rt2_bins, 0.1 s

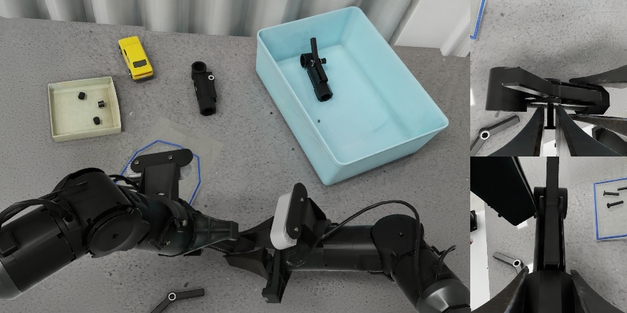R 208 -82 101, 15 84 -52, 92 -31 -24, 30. L 209 -19 141, 19 -46 -87, -12 -89 45, 7. Camera 0 -3 714, 50 -10 -86, -2 -99 11

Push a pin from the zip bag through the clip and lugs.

0 129 127 128 128 128 128 255 130 128 128 128 128 128 255
